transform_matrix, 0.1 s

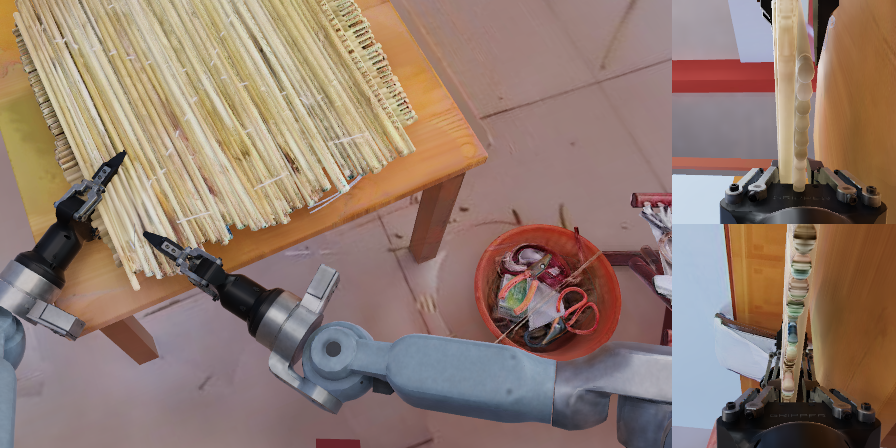R 545 132 517, 83 56 0, 5 -7 -100, 23. L 673 133 520, 60 -80 5, 4 -3 -100, 23. Camera 124 53 1385, 37 -16 -92, -39 -92 0
right matrix: 0.560 0.050 0.827 0.545 -0.824 -0.072 0.562 0.132 0.088 -0.996 0.001 0.517; gripper: 0.023
left matrix: -0.801 0.041 0.597 0.673 -0.598 -0.032 -0.801 0.133 -0.013 -0.999 0.050 0.520; gripper: 0.023

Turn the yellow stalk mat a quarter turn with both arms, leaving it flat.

right matrix: 0.524 0.056 0.850 0.553 -0.848 -0.065 0.527 0.142 0.084 -0.996 0.013 0.523; gripper: 0.009
left matrix: -0.796 0.051 0.602 0.684 -0.605 -0.048 -0.795 0.133 -0.011 -0.998 0.070 0.529; gripper: 0.019
